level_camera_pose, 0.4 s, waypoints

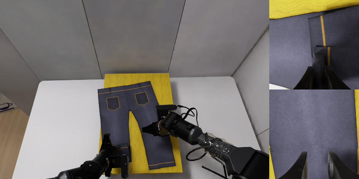R 104 799 288, -9 97 25, 99 6 11, 21. L -88 809 210, 21 80 57, 2 58 -82, 11. Camera 941, 0 85 53, 100 0 0
R526700322491597525599506511021 L478702303521580557502558418011

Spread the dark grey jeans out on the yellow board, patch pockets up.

R511700327482596520597515517016 L477698301521568571504572430000
